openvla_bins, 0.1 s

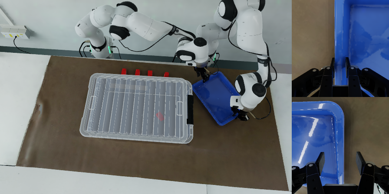R 378 -126 1398, 24 52 82, -45 -69 57, 61. L 572 122 1312, 5 46 89, -50 -75 42, 22. Camera 1286, 0 -40 -92

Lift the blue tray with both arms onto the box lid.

129 130 133 128 128 128 175 128 128 128 128 128 128 0
